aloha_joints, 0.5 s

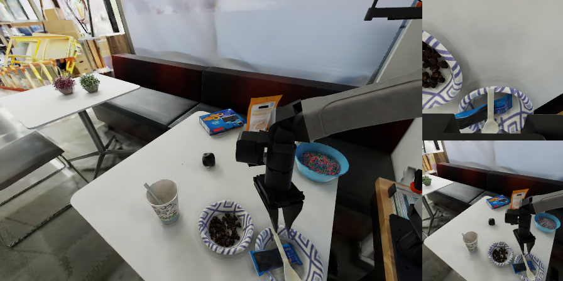R joints 15 110 84 -70 -11 64, 285 147 96, -14 16 -98, -76 -65 1, 27. Camera 302 403 509, 45 -66 -60, -84 -55 -3
[0.255, 1.921, 1.462, -1.216, -0.190, 1.112, 0.37]

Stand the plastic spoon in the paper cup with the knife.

[0.261, 1.987, 1.330, -1.031, -0.190, 1.139, 0.38]
